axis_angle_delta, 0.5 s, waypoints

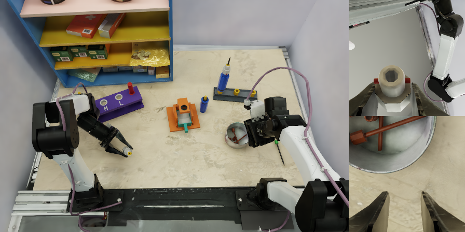R 205 -285 82, 34 15 -93, 36 -93 -2, 28. L 158 190 109, -38 -75 -54, 77 -58 28, 28. Camera -165 22 949, 49 0 -87, -1 -100 0

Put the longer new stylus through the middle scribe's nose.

right position: 2.5 -10.4 -1.0; rotation: -0.20 0.84 -0.50 17.4; gripper: 2.8
left position: 0.0 0.0 0.0; rotation: -0.71 -0.61 0.36 0.1; gripper: 0.0
